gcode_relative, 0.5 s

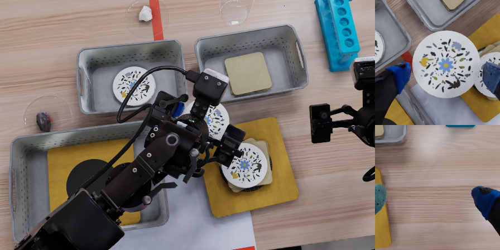R 286 -303 111, 50 -2 -87, -3 -100 0, 94. L 303 -62 110, 42 -31 -85, -59 -81 1, 81. Camera 51 5 903, 30 -4 -95, -14 -99 0

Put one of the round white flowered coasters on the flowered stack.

T2 G91 G1 X94.5 Y92.2 Z-10.7 A0.5 B0.0 C27.9 S76.4
